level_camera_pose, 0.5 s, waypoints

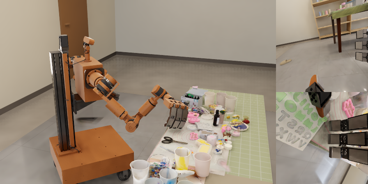R 258 842 1668, -8 100 -5, 66 9 75, 28, tips -132 -58 127, -127 -89 124, -105 -117 124, -83 -142 111. L -236 1078 2910, 85 36 38, 49 -31 -81, 121, tips -132 37 143, -216 178 107, -192 209 105, -161 233 94. Base. Camera 860, 0 34 94, 100 0 0
R565710667492600495566509575028t500500500i500500500m500500500r500500500 L441770978585536538549469419121t500500500i500500500m500500500r500500500 B500500500

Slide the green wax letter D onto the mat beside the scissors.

R563710663492600496569509572027i501500501 Lr501499501
